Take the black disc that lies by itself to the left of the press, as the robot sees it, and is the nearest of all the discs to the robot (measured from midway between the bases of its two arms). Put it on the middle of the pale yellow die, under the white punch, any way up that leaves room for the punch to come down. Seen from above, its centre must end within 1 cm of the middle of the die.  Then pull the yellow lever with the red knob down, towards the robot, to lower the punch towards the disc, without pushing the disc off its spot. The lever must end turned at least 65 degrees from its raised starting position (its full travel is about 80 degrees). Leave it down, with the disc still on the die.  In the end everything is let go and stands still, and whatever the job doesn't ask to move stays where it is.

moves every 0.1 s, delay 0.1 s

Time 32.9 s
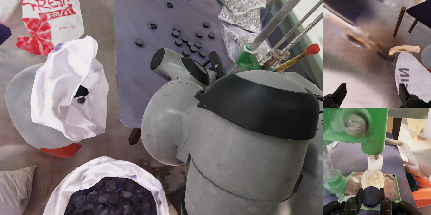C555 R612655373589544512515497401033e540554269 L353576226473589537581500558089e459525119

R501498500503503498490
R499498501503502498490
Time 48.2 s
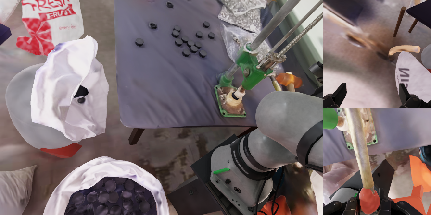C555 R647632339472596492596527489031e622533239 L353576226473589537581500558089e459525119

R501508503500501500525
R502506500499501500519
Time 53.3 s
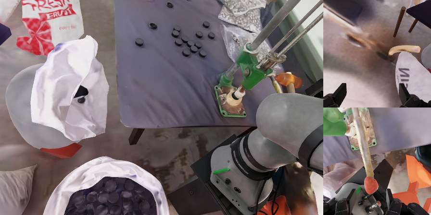C555 R652617342472596492595527488056e624533239 L353576226473589537581500558089e459525119

hold
hold
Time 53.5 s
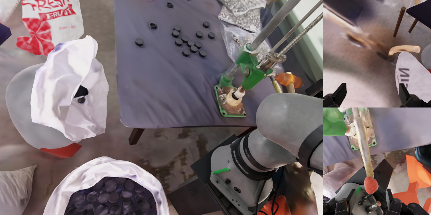C555 R652617342472596492595527488056e624533239 L353576226473589537581500558089e459525119

hold
hold
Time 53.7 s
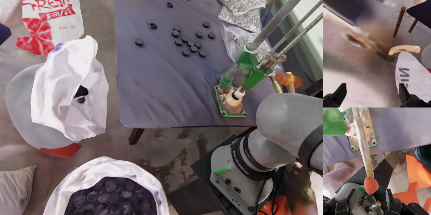C555 R652617342472596492595527488056e624533239 L353576226473589537581500558089e459525119

done
